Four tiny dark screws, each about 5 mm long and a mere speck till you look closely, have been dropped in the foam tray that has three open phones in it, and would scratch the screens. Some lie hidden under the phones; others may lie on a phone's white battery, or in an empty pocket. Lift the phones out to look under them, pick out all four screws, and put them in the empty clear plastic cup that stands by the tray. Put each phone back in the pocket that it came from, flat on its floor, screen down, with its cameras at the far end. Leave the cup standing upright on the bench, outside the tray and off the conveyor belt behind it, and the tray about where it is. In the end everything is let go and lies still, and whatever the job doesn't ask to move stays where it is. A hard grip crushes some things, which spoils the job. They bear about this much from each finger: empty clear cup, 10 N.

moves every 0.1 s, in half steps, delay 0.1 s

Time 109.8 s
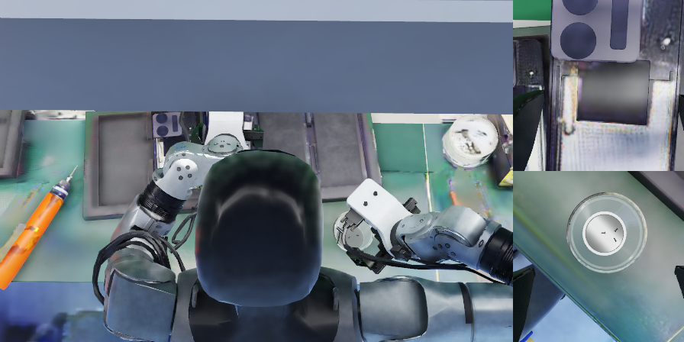C570 R541739308472592527572501569081e583673273 L488740354504576565600500494076e455720300

L470480497508506497490
L480486498504504496490
L480486500504504496490
L476486498504504498493
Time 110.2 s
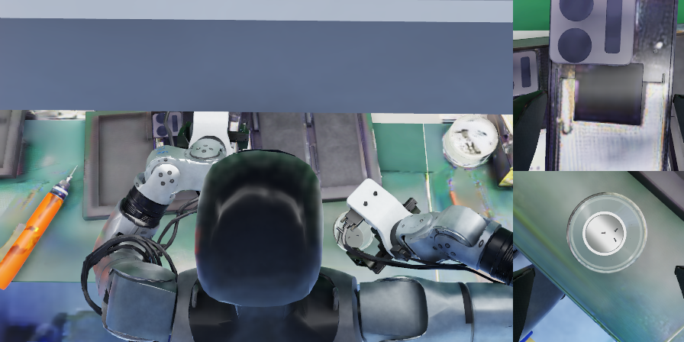C570 R541739308472592527572501569081e583673273 L484737354507573568600499491066e449719298

L468486497506504499500
L468484497506504499500
L500500500500500500500
L500500500500500500500
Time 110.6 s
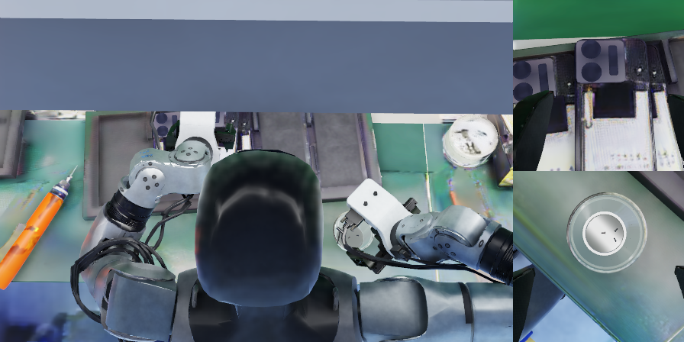C570 R541739308472592527572501569081e583673273 L480735353508570571599500489066e446719297

L500504500
L484502501
L492500501
L490502501
